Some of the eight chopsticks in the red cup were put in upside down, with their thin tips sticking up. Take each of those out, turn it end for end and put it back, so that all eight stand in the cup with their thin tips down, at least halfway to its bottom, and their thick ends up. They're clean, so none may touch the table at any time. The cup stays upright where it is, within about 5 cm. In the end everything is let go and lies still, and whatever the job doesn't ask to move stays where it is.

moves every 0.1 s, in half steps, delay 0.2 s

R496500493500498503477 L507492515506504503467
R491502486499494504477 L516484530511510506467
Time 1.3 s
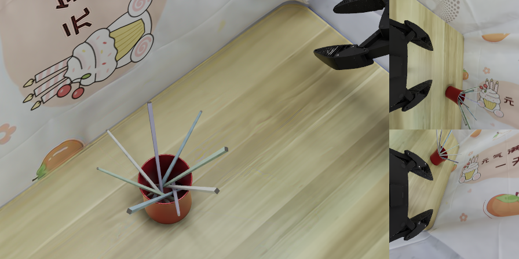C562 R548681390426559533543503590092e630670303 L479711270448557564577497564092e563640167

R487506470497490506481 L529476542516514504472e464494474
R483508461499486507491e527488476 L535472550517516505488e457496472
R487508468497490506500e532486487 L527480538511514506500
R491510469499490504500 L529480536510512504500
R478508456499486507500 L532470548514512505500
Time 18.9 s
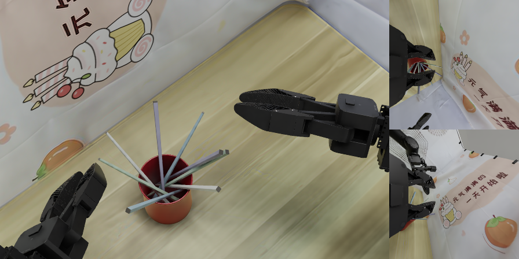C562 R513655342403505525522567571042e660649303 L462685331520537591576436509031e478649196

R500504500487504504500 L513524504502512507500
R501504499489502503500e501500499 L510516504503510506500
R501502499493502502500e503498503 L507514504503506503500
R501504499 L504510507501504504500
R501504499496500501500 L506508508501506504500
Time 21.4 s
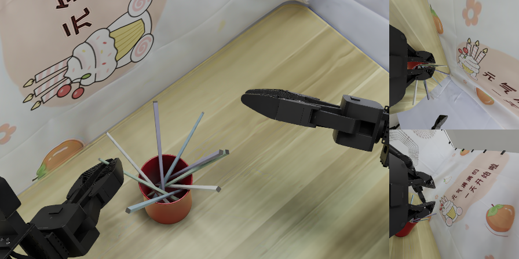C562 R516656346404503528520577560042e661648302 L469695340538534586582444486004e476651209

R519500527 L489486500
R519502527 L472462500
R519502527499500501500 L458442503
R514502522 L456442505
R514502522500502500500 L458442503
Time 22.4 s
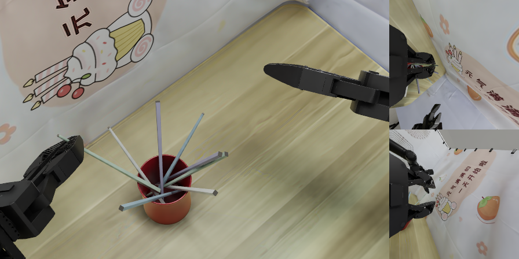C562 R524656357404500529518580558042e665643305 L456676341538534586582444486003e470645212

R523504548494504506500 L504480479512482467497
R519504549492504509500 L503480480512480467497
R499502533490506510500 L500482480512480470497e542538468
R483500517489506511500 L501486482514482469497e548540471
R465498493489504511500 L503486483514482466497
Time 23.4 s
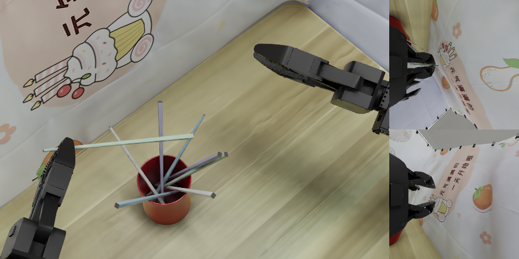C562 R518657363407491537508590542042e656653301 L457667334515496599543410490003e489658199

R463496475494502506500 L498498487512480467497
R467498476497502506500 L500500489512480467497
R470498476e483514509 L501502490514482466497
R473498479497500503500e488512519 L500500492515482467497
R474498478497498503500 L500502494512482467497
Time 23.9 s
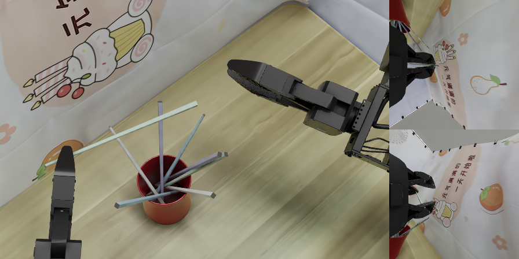C562 R510657357409489539505592539042e649659296 L457666331498484599520403485003e502665197

R479498482 L500500494511482469497
R486498492499502501500 L500498497508488480497
R489498494e497506523 L499498499508488480497
R490498493e499504530 L494498500510486476497
R489498489499498501500 L500500500508490480497
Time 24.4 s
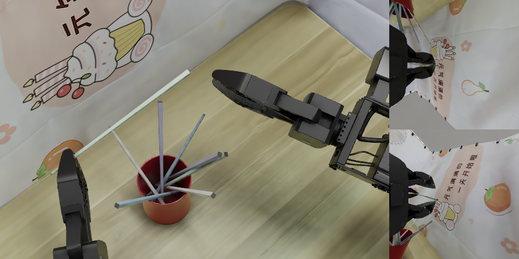C562 R505657354410488541504593536042e646661297 L457666330478477595497403476003e516670198

R491498492 L500500500504494493497
R490498493
R493498496e497504520
R493498496e499504524 Le487494487
R489500492 Le486494486
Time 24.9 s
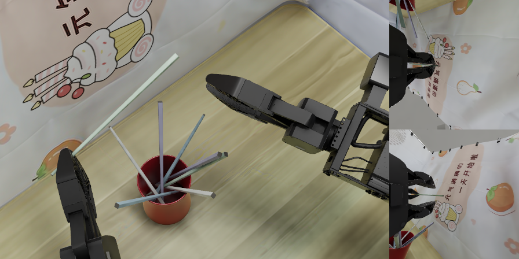C562 R503656352410488541503593535042e645662300 L457666331471475593491405472003e521671200

R493498493
hold
hold
hold
hold
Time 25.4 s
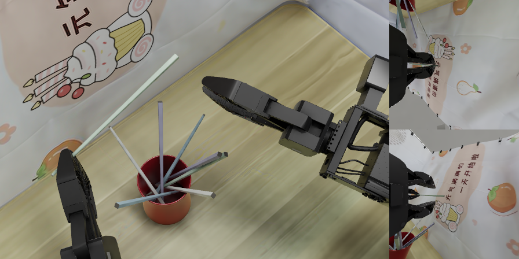C562 R502657350409488540503593535042e645662302 L457666330471475593491405472003e520671199

hold
hold
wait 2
R476500516497500503491
R451500530499498504491
R438496535499498504493
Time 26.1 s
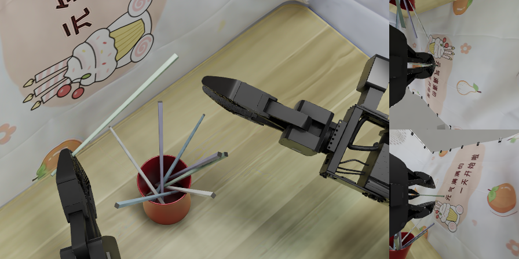C562 R501656352409487540502594535041e642664303 L457666330471475593491405472003e520671198

R435492535
R459492522e462516539
R476494510500498503487e482506538
R477500506500498500487
R483500506500498500475 Le490496493
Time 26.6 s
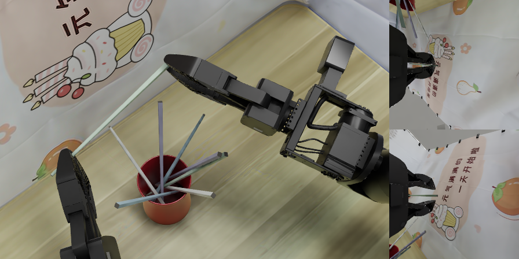C562 R489655358410485540500594534033e632669309 L457666330471475593491405472003e519671198

R492500503500500500481 Le489496492
R497504500500500500481
R497502500500500500490e503498523
R499502499500500500494e505496527
R500500497500498500494
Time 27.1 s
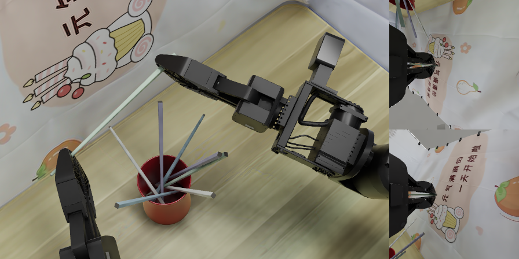C562 R487655359409485540500594534006e629670312 L457666330471475592491405471003e518670197

R500502497499498499494 L503502497499500499516
L503502494499500499516
L511508469501500499526
L516514443501500499518
R496480501513496490494 L516520438499500499511
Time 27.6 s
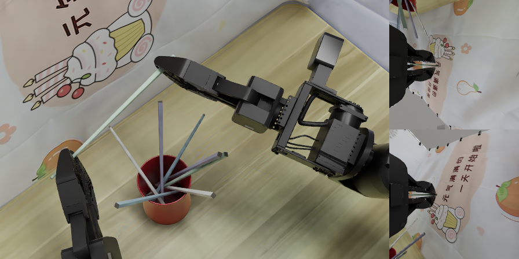C562 R487655358409486539500594534006e630669317 L458666328471475592490405471020e519669195

R493458499525492480494 L515516442
R496444499532492478494 L509510459493500510500
R496450496532490478494 L505508474488500519500
R496460490531490480494 L501498482488500521500
R498464490531490480494 L503498483488500521500
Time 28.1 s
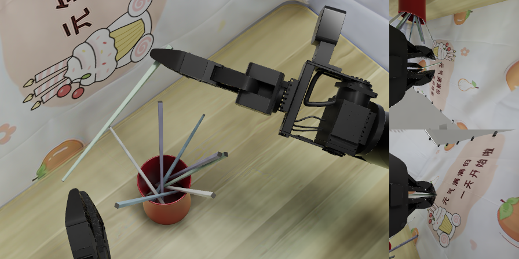C562 R485648357405495531512585552006e632666327 L462670317473478594496403476030e522665185

R497474483531490477494 L503498483488500521500
R498476482531492477494 L501498482488500521500
R498484476532490478494 L501498482488500521500
R497488475532490478494 L501496482488500521500
R495496473531490477494 L503496483488500521500
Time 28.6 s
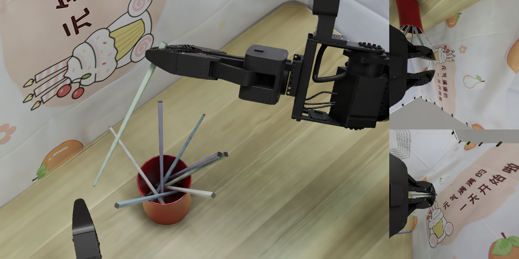C562 R485644353403507524522566572006e632660342 L463670313477483596513402486030e521662180

R495498468529488478494 L503494483488500521500
R494506466529490478494e466490532 L504494482488500521500
R492510462529490478494e456496525 L503492480486500523500
R488512458529490478494 L501492482486500523500
R487514456529490478494 L501492484488500521500
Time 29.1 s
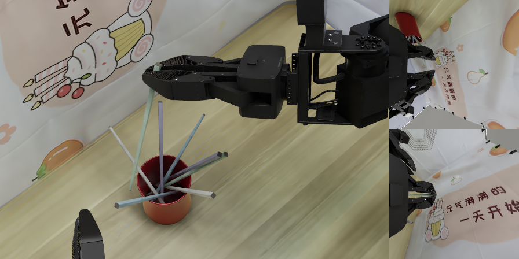C562 R484647344405525519527535590006e624656354 L464670309480492598534406499030e520656173

R482520452529488478494 L503492483488500521500
R481522451529488478494 L503492483488500521500
R477528452529490478494 L503492483488500521500
R474530449529490478494 L503490486488502521500
R470536445531488477494 L503490486488502521500
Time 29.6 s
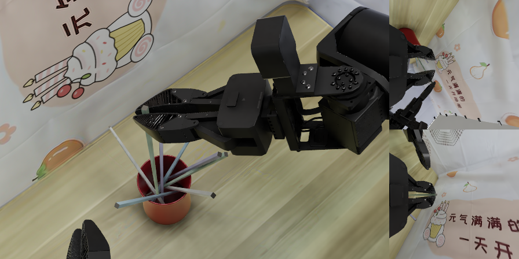C562 R480654333410540519523504597006e606656357 L465668305481500598551415510030e519651168

R467536445529488478494 L503490486488500521500e505484486
R478520468515494487494e436506477 L501494490493500513500e508492491
R496534493504498496494e503514483 L501494493496500510500
R509558511 L503496491492500514500
R516570510 L503494491492500514500
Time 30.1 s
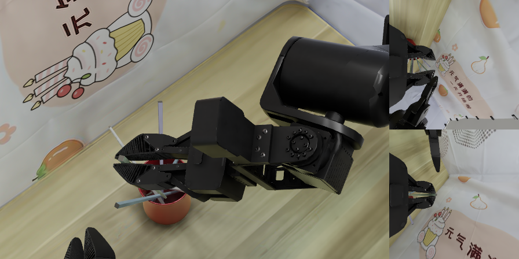C562 R474661324415547522516484597006e590656355 L465667302481506598564425517030e519647164

R516562504 L501492490492500514500
R514552505 L500494492493500513500
R513548504 L501494493494502511500
R509538506 L501496496494500509500
R507532504 L501496496494500509500
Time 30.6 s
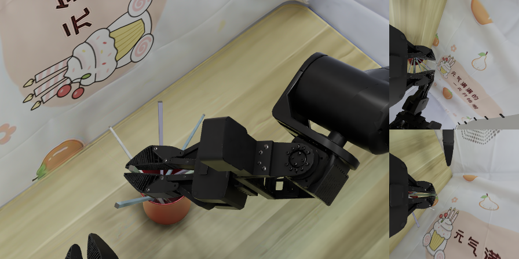C562 R477675326415548522516483597006e599658354 L466666300481511598572434522030e520645162

R507526504e518506493 L503496497496502507500
R507522504e517506491 L501496496496500507500
R504518504 L501498496497500506500
R503514506 L503498497499502504500
R504514504 L500498497499500504500
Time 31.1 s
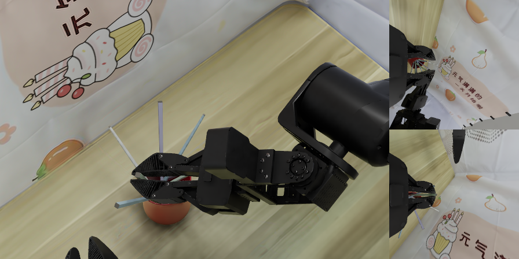C562 R478680326415548521515483597006e603659354 L466666299480514597576439524030e519643161

R506516503 L500496497497500506500
R504516504 L501496499
R503512503 L500496500499500504500
R503506503
R501504501
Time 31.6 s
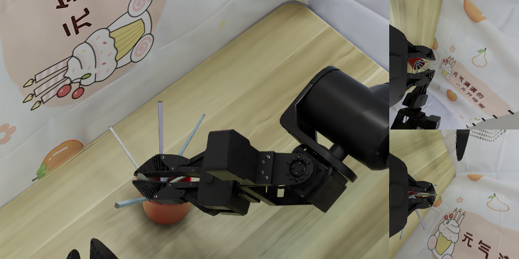C562 R478683327415548522515483597006e605659354 L466666298479515597578443526030e518642161

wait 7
R503500500500500500514 L502510530496508504500
R504498499500500500508 L504518557490518510500
R503496497500500500506 L503512545492514509500
R504496499500500500513 L496512547493514507500
R507496498500500500512 L494522561489518506500
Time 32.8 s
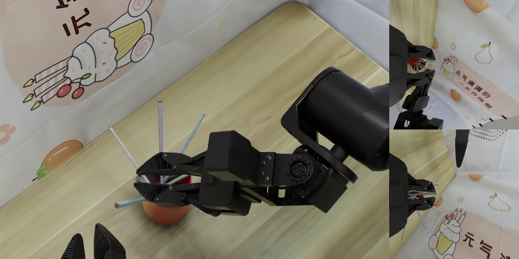C562 R479683327415549522516483597013e605659354 L467667305486518597583448522030e509644165

R507494498500500500509 L488518561489518509500
R517488494 L487518562487518507500
R527482493 L487526565486520506500
R531480491 L485522569486520506500
R521488495 L489512545492512503500
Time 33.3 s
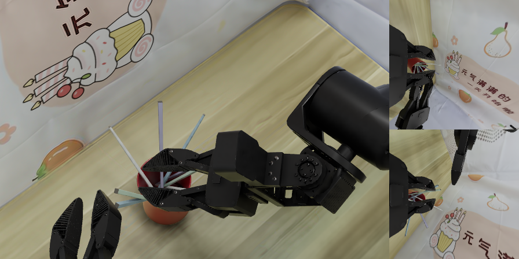C562 R482682326415549522516483597024e607659354 L465673318499528596588454514030e494648176

R525476500490504504507 L495514545493514502500
R537458505480512509507 L501534554484520502500
R540454508480512509505 L498530559484518502500
R526452517479512507514 L505526555486518500500
R513450527479512507513e524502490 L512530545486518500500
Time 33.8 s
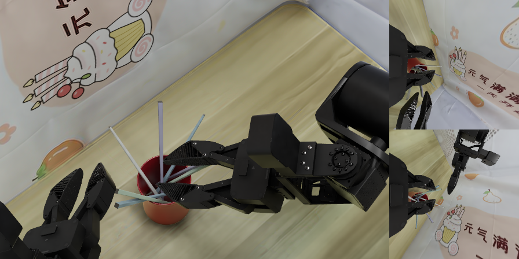C562 R489675326415547522521492598030e614658354 L463680331512539591590458506030e482650193

R505452530483512509510e517504491 L513526538489516500500
R504470518489508506500 L512518525493510499500
R503476514490506504500 L513516518493508499500
R503476514489506503500 L514518514493508499500
R502478516490506504500 L514514514493506499500
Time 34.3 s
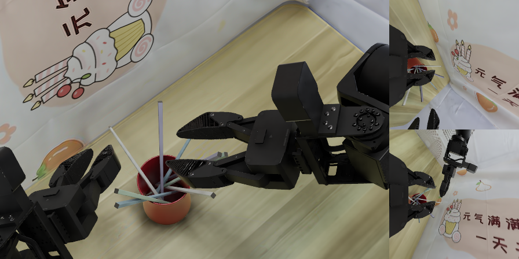C562 R492665331414546522529510595042e619658353 L466687340524548584591458498030e475650208

R502480513493506504500 L513514510494504500500
R504486507494504503500 L510510510497504500500
R503486506494504503500 L510510507496504499500
R501490504494502503500 L509508506
R500490506494502503500 L507506507497504500500
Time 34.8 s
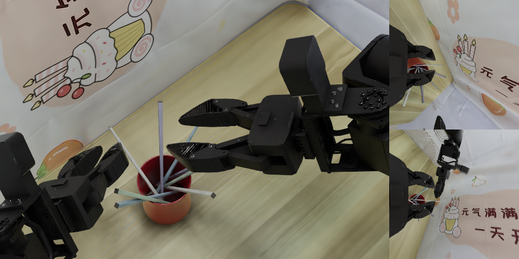C562 R493661334414545523533517593042e620657353 L468690343528552581590457496030e474650213

R502488507496502501500 L509510506
R501490504496502501500 L506506506497504500500
R500492503 L506506503
hold
hold
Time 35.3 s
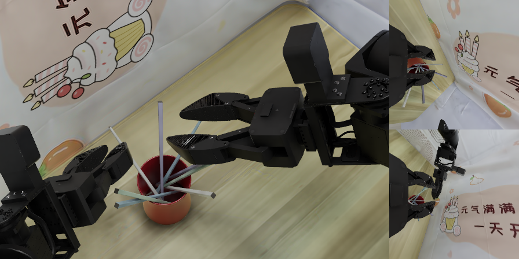C562 R493659335413545522535521591042e621657353 L470691344530553579590458495030e474650216

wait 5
R501500501499502501500 L500502506490488502500
R500500503496504501500 L502506510480476506500
R500502503494504503500 L512498517482474507500
R501500504494504503500 L509500517482474507500
R501502504494504503500 L507502515480474506500
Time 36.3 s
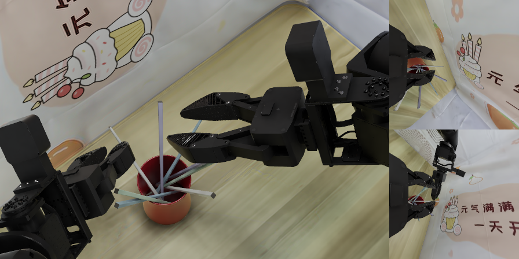C562 R493659335413544523536523591042e622657352 L469693345518562576592461510030e476652220

R500500506493504504500 L506502517480474506500
R502502507492504506500 L506508520490486502491
R502502510490506507500 L507514521499498499491e496496510
R504504510487508507500 L497512509500498500478e487490496
R504504510486508506500 L500508503500500500483
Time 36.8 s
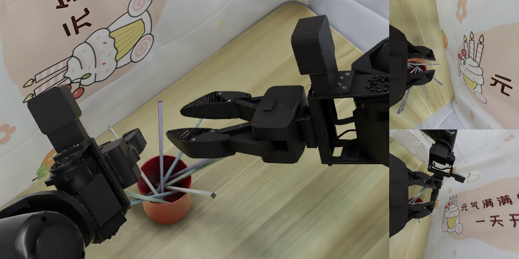C562 R493658337412541523538532587042e626658349 L470696349501573568589469532024e482657232

R504504513485510507500 L500504500500500500482
R504502516485510510500 L499502501500500500490
R506506517482510510500 L493492504
R509506520480512512500 L489484506
R509504520482512510500 L479460516
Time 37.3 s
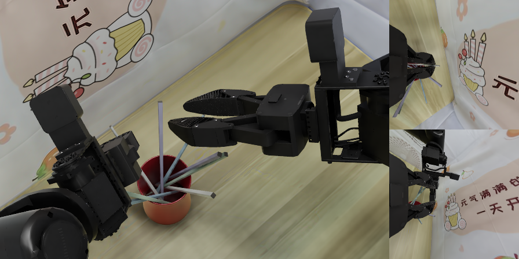C562 R494658340410537524541547578042e631659344 L470697350502573568589469532003e480655233

R509506517482512507500 L471442524e468464530
R506504514485510507500 L469442526e466460526
R504506513486508509500 L469446523
R506504517486508509500 L468444524
R507506518485510507500 L466434529
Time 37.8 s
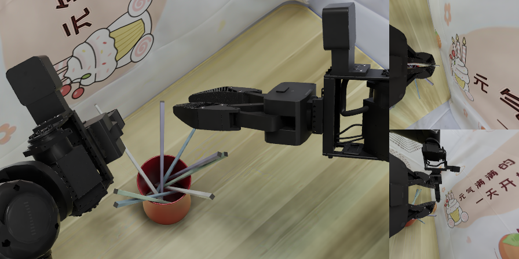C562 R495658343410533527542562566042e636660338 L465686354502574568589469532003e475649238

R506504511489508506500 L473450522
R506504514485508507500 L480464497511490491497e486492472
R507502524479512513500 L484468476521482481497e496522432
R509504528475516514500 L477480458524480478497
R509508525473516513500 L483478461525480477497
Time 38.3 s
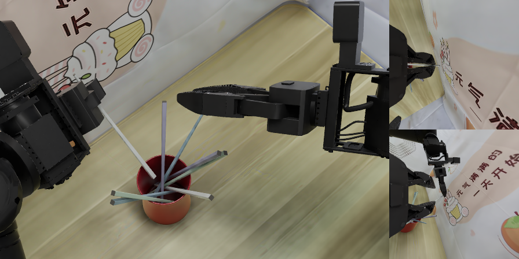C562 R496657347409530530542572555042e639661332 L460673358502569572586462533003e472644240

R505506524475516514500 L481478462525478477497
R505506524475516514500e497514446 L485480463525480477497
R505508521476514513500 L487486462525480477497
R503506523476514513500 L485486463525478477497
R500506520478514512500 L488490463524478476497
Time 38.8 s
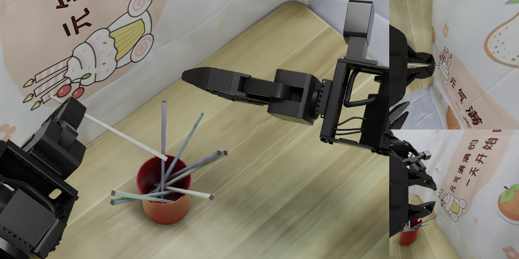C562 R498658354410524537536589529042e639665320 L455667348500548587568436536003e480656220

R500504517480512512500 L491490466525480477497
R499504513480510512500 L494492469525480477497
R496506513482510510500 L493496470525480477497
R494506511486510509500 L495498473527480476497
R494506509486508509500 L495500473524478476497
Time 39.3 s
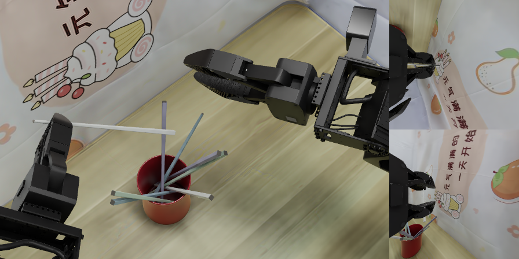C562 R498658358412522542528596509042e636667312 L453664341491528596547417529003e495665209

R494504506487508507500 L500502477524478476497
R494504506489508506500 L501500482525480477497
R494502503492506506500e493502516 L504504484525480477497
R496502504492504506500e497502525 L504504487525480477497
R493502499494502503500 L508504491525480474497
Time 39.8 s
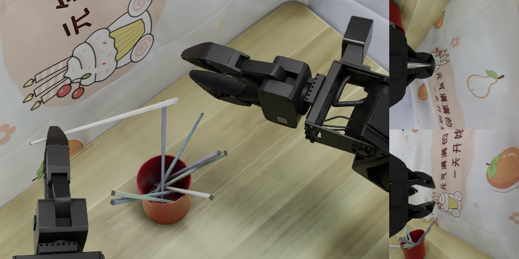C562 R497659361414521546522598496042e633669307 L452663336477509597524404515003e514671205

R494502503494504503500 L508502494525480474497e555504489
R494502503494502503500 L511500500524482478497e537500485
R496502501497502503500e497500520 L518506507517486483497
R497500503497502503500e499500524 L516504507515488484497
R497500497 L509500503510494490497e511500497
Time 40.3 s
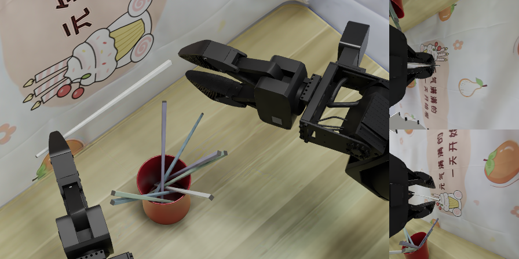C562 R495659361414521546519598491042e631669309 L454663335462496593506400497003e527673205

Le490498487
hold
hold
hold
hold
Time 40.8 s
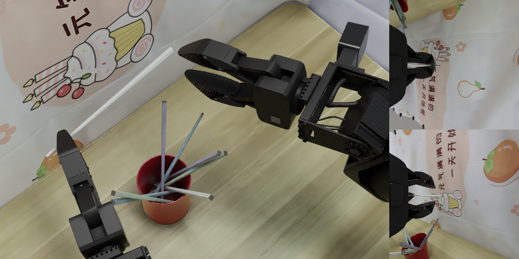C562 R495659361414521546518598490042e631669312 L455664336459493591500400492003e530673205

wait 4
R485508507500502500491
R472514514500502500491
R463514520500502500493 Le473494479
R462512522 Le464492474
R466508517500502500487e468506533 L506500503
R473506513500502500487e475502537 L501500501
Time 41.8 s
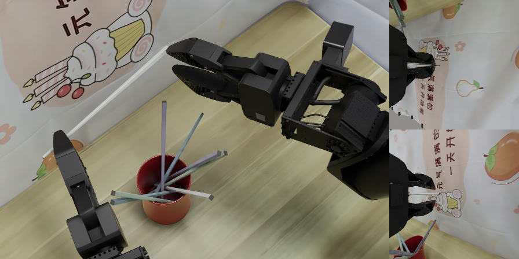C562 R489662365415521548518598490035e626671313 L455664336458493591500400492003e528673204

R482504504500498500475
R490504502500498500481 Le467492479
R497502503501500499481 Le466492478
R499502501501500499490 L506500503
R500502500500500500493e502496521 L504500501
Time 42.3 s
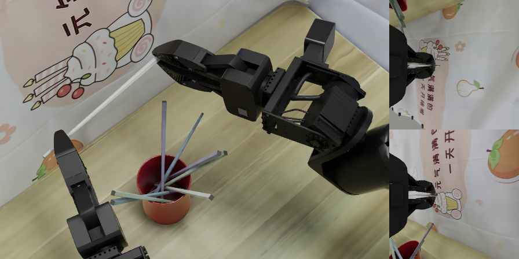C562 R485662366415520548518598490008e621672318 L454664336458493590500400492003e524672202

R499502499500500500493e503496523
R497502497500498500493 L503500497500500500516
L503502494500500500516e481492482
L515504470500500500526e495486459
L523508445499500501518
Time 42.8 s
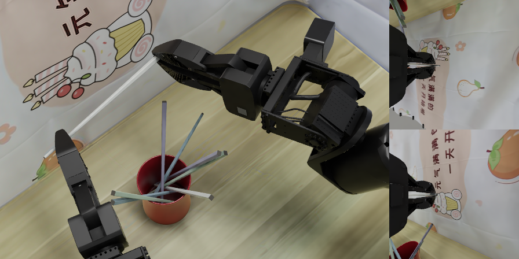C562 R485662366414520548518598490007e622671322 L456663336459492591500400491013e523671198

R499482510510496490493 L525510437499498499511
R496464518522490480493 L518510442
R496450524529488481493 L511508457500500500514
R499458524528488480493 L504506473501504504513
R500468520528488480493 L501504479500504506510
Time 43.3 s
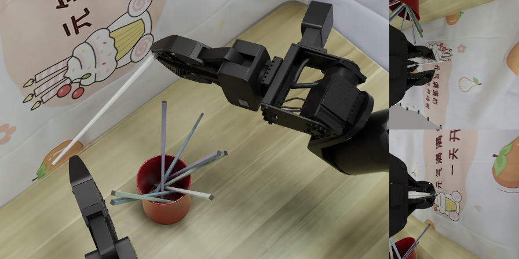C562 R485659368414525545529596503007e621669330 L462664323459492591500400491033e526667187

R499470518528488480493 L498506479499504504500
R500482514527488478493 L500506477500504503500
R500484511527488481493 L497504477501504504500
R499492507527488478493 L497504477501504504500
R497496503527486478493 L495506476501504504500
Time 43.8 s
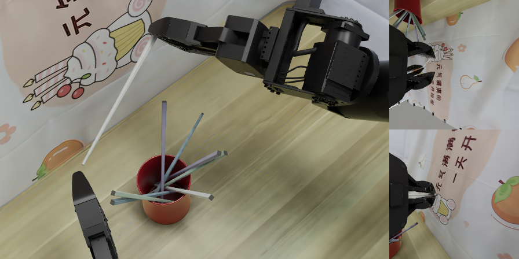C562 R485655372415532542546584529007e621662345 L463664319464488593504401489043e524663181

R496498499527486478493 L495506476501504504500
R494504497527488478493 L494506477499504504500
R490508490527488478493e482486524 L494504477499504504500
R487512487527488478493e476490519 L494502477501504504500
R483512480525488480493 L493504479501502504500
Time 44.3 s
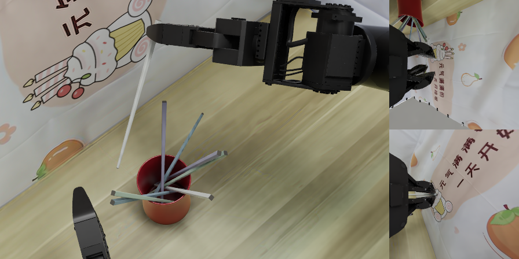C562 R484656371418540541557563553007e619656356 L464663314470485594507401487043e522659176

R481514476527488478493 L491504477500502503500
R476514468527486478493 L493504479500504503500
R468514464527486478493 L491504477500504506500
R463512458525488480493 L491504477500504506500
R460512452525486480493 L493502479501504504500
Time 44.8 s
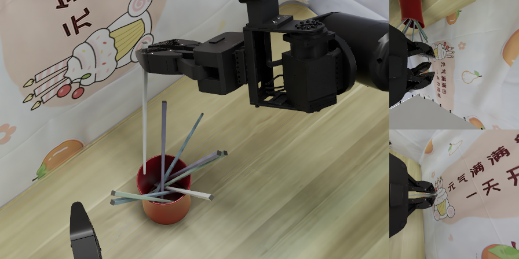C562 R479662364422547542560535572007e610654359 L463663309474482595510402485043e519656173

R475532459514492489493 L493502482501504504500
R494552472e502528469 L493504485
R507566476e521532464 L491504486500502503500
R508562477 L493502487
R505550483 L491502489500502503500e496496496
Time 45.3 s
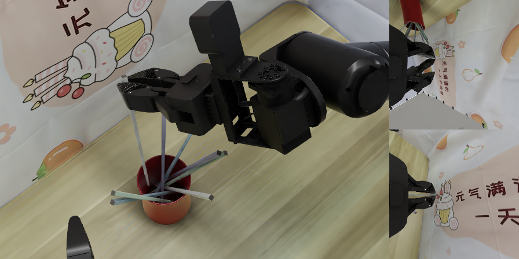C562 R474669356424548543558522578007e601656357 L463663305479480596513402483043e517653170

R504544484 L494502489
R504534487 L490502490
R504526490 L494502492500500503500
R503522491 L496502493
R503520494 L494504494
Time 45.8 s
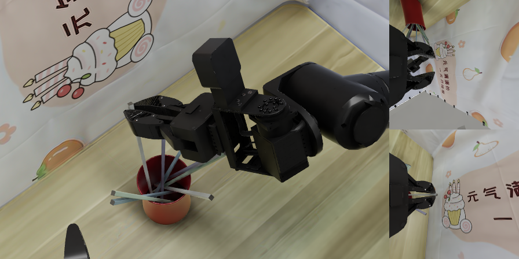C562 R475680352424549543558522578007e604660352 L463663303481479596514403481043e516652169

R501516496 L494502494499500501500
R501512496 L494502494
R501510496 L493502496501500501500
R501512496 L496502496
R501512496e507508487 L494502497
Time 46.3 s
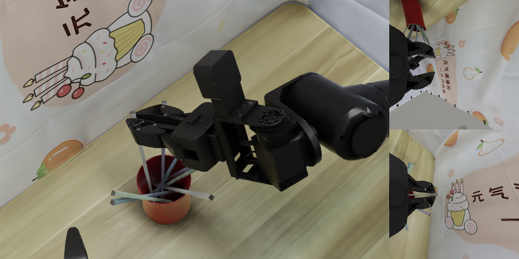C562 R475684351424549543558522578007e606661350 L463663302482478596515403481043e515652169

R501508496 L494502497499500501500
R501504499 L494502497
L496500499
hold
hold
